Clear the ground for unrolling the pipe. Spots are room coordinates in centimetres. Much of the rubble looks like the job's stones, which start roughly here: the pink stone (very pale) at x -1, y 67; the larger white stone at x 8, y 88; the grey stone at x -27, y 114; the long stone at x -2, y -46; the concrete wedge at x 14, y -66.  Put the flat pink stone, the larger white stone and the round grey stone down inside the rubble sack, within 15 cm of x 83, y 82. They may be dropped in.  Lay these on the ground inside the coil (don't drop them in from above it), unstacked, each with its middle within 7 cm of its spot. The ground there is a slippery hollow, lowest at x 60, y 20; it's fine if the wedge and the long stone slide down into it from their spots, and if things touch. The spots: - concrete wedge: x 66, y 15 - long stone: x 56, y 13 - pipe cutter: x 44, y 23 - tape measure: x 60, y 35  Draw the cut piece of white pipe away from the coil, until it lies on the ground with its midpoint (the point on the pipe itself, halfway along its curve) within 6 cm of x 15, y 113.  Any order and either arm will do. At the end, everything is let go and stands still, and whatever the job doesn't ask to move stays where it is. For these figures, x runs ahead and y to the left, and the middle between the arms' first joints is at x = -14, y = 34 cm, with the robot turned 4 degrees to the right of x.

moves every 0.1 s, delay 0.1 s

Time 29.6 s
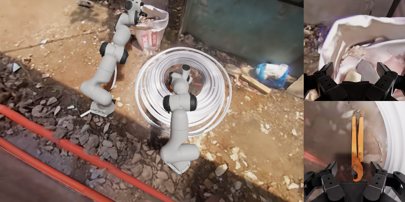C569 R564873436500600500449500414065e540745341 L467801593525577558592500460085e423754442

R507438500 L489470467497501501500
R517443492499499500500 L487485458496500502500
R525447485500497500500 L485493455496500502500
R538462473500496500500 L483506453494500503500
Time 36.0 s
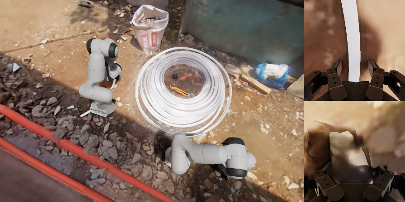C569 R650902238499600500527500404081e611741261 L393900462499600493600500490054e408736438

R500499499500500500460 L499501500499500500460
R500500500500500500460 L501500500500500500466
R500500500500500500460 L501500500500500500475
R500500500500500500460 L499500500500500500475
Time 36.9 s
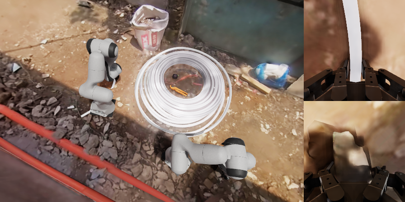C569 R650902238499600500527500404069e610739260 L393900462499600493600500490025e408735437

R500459501 L487476504
R500447502 L476477508
R502440513500502500490 L462489513499501500490
R504440522 L458497515
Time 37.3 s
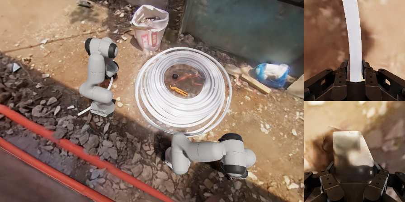C569 R651888238500600500527500404069e604729264 L388893464499600493599500490025e409730433

R509452539499503501490 L458501516
R512462548500504501490 L458502516500501500490
R515476556499504501490 L459501516
R516481557499505500490 L459501517500502500490
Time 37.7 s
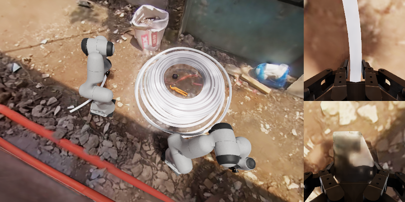C569 R654867253500600501523501403069e588715275 L369892470499600493599500488025e402731436

R518482557500505500490 L459500517
R518482557500505500490 L459500517
R518481556500505501490 L459501516
R518482558499505501490 L459501516500501500490
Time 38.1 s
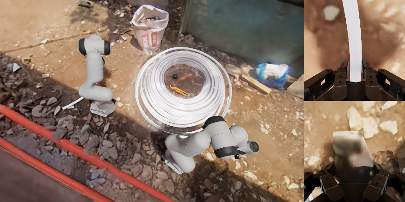C569 R661860278500600501516501401069e583713284 L352892477499600493599500487025e395735439

R518482559500505500490 L466504513
R518483557499505500490 L473506511
R514484557499505501490 L484509507
R512484560499505501490 L490510505500501500490
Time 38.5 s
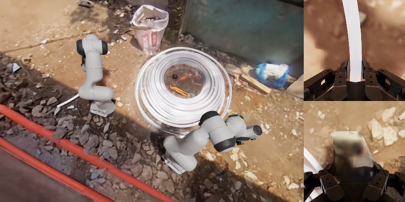C569 R668853304500600501509501400069e580714292 L337894482499600493599500486025e388740442

R507484562500505500490 L496511503
R502485561500505500490 L497513503
R496487560500505500490 L498512502
R492487561499505500490 L499511501
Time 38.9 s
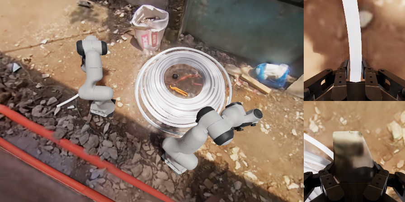C569 R670846333500600501501501400069e578716300 L334899483499600493599500485025e386744445

R485489560499505500490 L500505501
R481490559499506500490 L501503501
R475492556500506500490 L500502501500500499533
R472493554500505500490 L501502500500500499533
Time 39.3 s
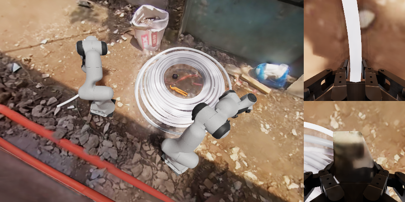C569 R662841359500600500493500400069e574718307 L334901483498600493599501485025e385746446

R466494553500505500490 L501502500500500499533
R464495551499505500490 L500501501500500500524
R461496548499505500490 L500492501500500500514
R460497547500505500490 L500485501500500500505
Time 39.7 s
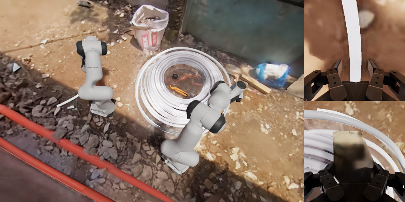C569 R648840379500600500487500401069e568719313 L334901483499600493599500485053e385747446

R459497546500505500490 L501469501
R458497546499505500490 L501458501
R459497547499504500490 L502453500
R459497548500504500490 L502454499
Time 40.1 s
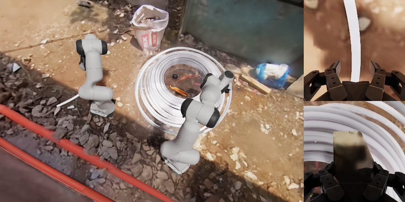C569 R627839401500600500479500402069e561721319 L334888485499600494599500485058e388738441

R459497547500505500490 L501464499
R459497547500505500490 L501470499
R458497548499505500490 L500481498
R459498548499505500490 L501487498
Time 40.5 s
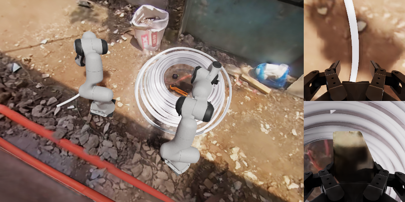C569 R609838421500600500473500404069e555727326 L334874486499600494599500485058e392728434

R461508546500505500490 L501495498
R462517546500505500490 L501499498
R470537535500504501490 L500500497
R477549528 L500499498
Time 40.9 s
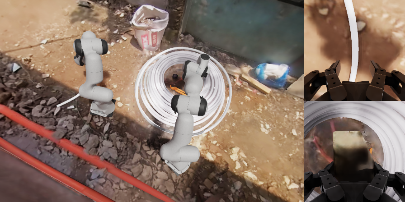C569 R591844439500600500466500406069e551737335 L334871486499600493599500485058e392726433

R492559513500502500490
R499561506
R503559501
R503556500
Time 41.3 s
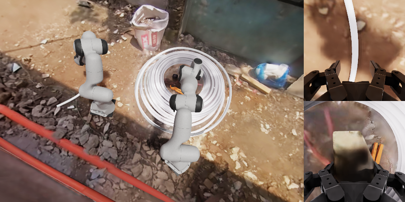C569 R587867444500600499464499407069e550752343 L334871486499600493599500485058e392726432

R502546501
R502538501
R501524502
R501517502
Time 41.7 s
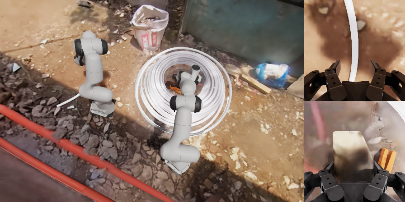C569 R588888442500600499464499407069e553765347 L334871486499600493599500485058e392726432

R500512503
R499512503
R500512502
R500511502
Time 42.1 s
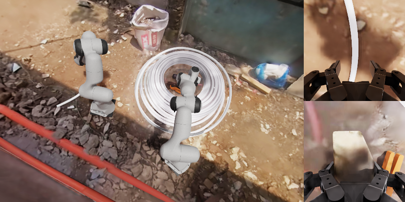C569 R588895442500600499464499407069e554771348 L334871486499600493599500485058e392726432

R500505502
R499500503
R499497502
R499498502
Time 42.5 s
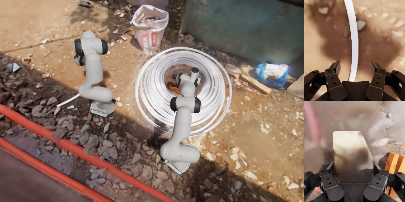C569 R589898443500600500464500407069e554774348 L334871486499600493599500485058e392726432

hold
hold
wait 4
R500500500500500500516
R500500500500500500516 L500501500
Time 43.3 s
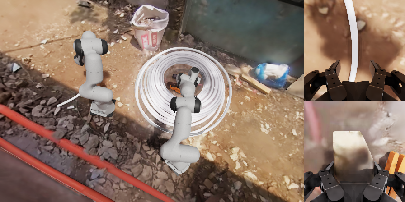C569 R588898443500600500464500407069e554774348 L334871486499600493599500485058e392726432

R500500500500500500516
R500501499500500500510
R500492499 L505500500500501501527
R499481500 L511499499501503501527
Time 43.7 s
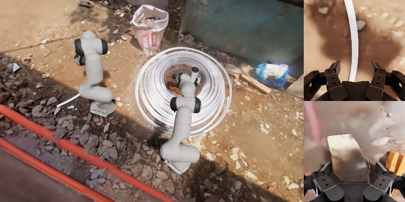C569 R588897443500600500464500407085e554772348 L334871485499600493599500485060e393726432

R498459502 L522497497502506501523
R497447501 L527496495502508501513
R497438500 L535495494502510503500
R497437500 L541495495503512504500
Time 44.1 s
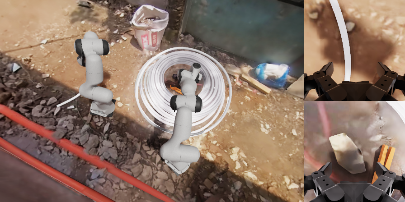C569 R588883445499600500464500407085e553763346 L342870485498600495597501477085e396723429

R500437498 L546495494503513503500
R502437496 L544494492503513503500
R513442484 L542494493502513504500
R521447475499501499500 L544494494502513504500
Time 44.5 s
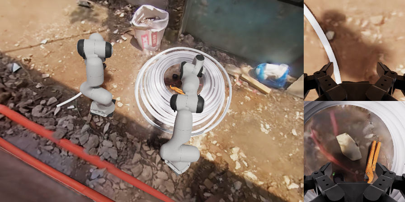C569 R588851444500600500464500407085e551744339 L363868482492600500589508456085e404717421

R534465461499502499500 L545494494502512504500
R539479455499502499500 L542493494502512504500
R544496450499502499500 L542493493502513504500
R544501452500502499500 L544494494502513505500
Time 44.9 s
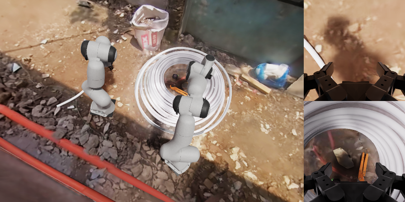C569 R603837428500600498461499408085e554730330 L382865480487599505578514439085e412714413

R543503452500502499500 L543494493501512505500
R543503452500502498500 L543494492501512505500
R543502452 L541494491501513506500
R543502452499501499500 L541495489501514506500
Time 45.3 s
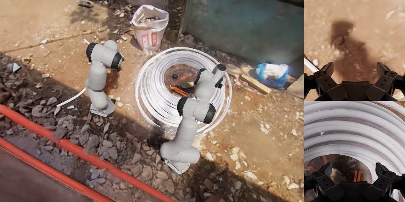C569 R620838411502600498458499409085e558724323 L400863478482598509566519427085e421713405

R543502452499502499500 L539497485501515507500
R543502453500502498500 L537497483501515507500
R542502452500502498500 L533497477500515508500
R543502451499502499500 L533498474500516508500
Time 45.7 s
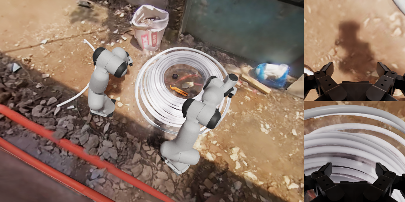C569 R641839388503600497454499411085e564720317 L420862470475596515542525413085e432714392

R543503451499502499500 L528499469500516508500
R541504451500502499500 L524500466500517509500
R538507450500502499500 L518502461499516509500
R537507449500502499500 L515502460500516509500
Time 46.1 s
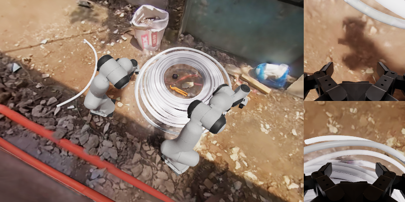C569 R660840366504600495451498413085e570720312 L432862456468592521515527405085e437715376

R535509447500502499500 L508504458499515509500
R533512446500502499500 L504504457499514508500
R530514445500502498500 L500505456499513508500
R529514446499502498500 L498505457499512508500
